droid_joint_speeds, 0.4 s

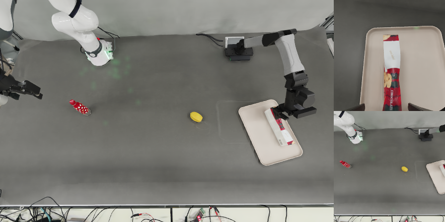R joints 12 127 113 -38 -5 1, 532 130 122, 58 21 -79, 25 -96 -8, 74. Camera 822 -499 1064, -34 -3 -94, 1 100 -4

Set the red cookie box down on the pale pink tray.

[0.00, -0.05, -0.01, -0.03, 0.01, 0.00, 0.00]
